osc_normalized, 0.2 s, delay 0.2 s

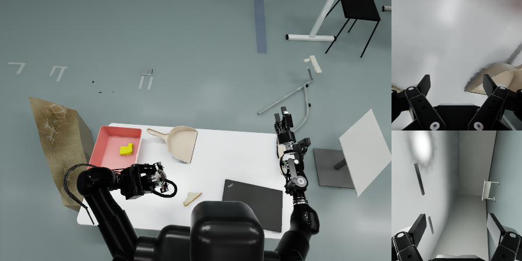R 641 -315 357, 95 19 23, 24 2 -97, 87. L 366 211 108, 39 -10 -92, 87 36 33, 83. Camera -16 47 1278, 49 2 -87, 7 -100 2

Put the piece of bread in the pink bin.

[0.000, 0.000, 0.000, 0.000, 0.000, 0.000, -1.00, -0.086, -0.142, -0.058, -0.098, 0.035, 0.069, -0.92]
